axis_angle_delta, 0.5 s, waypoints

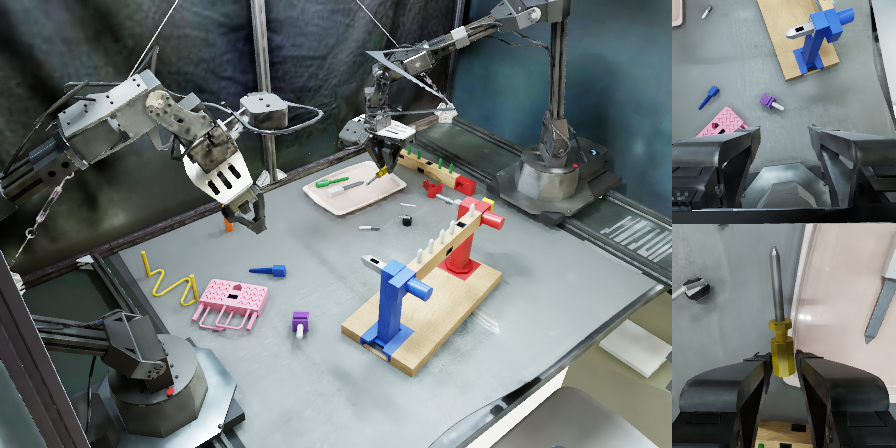R 223 -180 86, -9 -2 -100, 99 12 -10, 15. L -17 296 303, -5 -46 -89, -99 13 -1, 40. Camera -573 586 755, 63 -49 -60, -62 -79 0

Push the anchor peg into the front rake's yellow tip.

right position: -19.1 -5.6 6.5; rotation: -0.11 0.99 0.07 26.1; gripper: 0.0
left position: 0.0 0.0 0.0; rotation: 0.13 0.07 0.99 0.1; gripper: 4.0
